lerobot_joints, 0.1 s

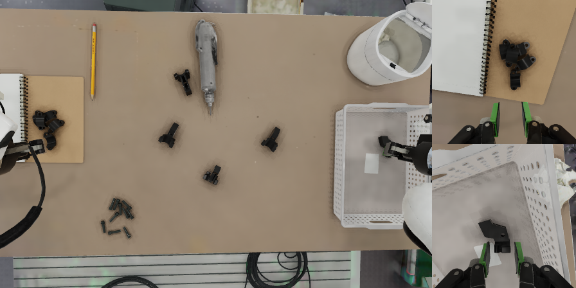R joints -3 1 -5 -135 0 136 10, 496 -490 42, 0 0 -100, -30 -95 0, 37. L joints -8 -2 3 -130 0 129 -16, 512 357 89, 0 -1 -100, 20 -98 1, 31. Camera 557 -4 803, -5 -6 -100, 0 -100 6
{"right_j1.pos": -3.3, "right_j2.pos": 1.3, "right_j3.pos": -5.2, "right_j4.pos": -135.0, "right_j5.pos": 0.2, "right_j6.pos": 136.4, "right_j7.pos": 10.4, "right_grip.pos": 45, "left_j1.pos": -8.5, "left_j2.pos": -1.8, "left_j3.pos": 2.5, "left_j4.pos": -129.8, "left_j5.pos": 0.1, "left_j6.pos": 128.7, "left_j7.pos": -16.1, "left_grip.pos": 37}

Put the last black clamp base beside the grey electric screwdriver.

{"right_j1.pos": -3.2, "right_j2.pos": 1.9, "right_j3.pos": -5.1, "right_j4.pos": -135.3, "right_j5.pos": 0.6, "right_j6.pos": 137.6, "right_j7.pos": 10.2, "right_grip.pos": 41, "left_j1.pos": -8.5, "left_j2.pos": -1.8, "left_j3.pos": 2.5, "left_j4.pos": -129.8, "left_j5.pos": 0.1, "left_j6.pos": 128.7, "left_j7.pos": -16.1, "left_grip.pos": 38}
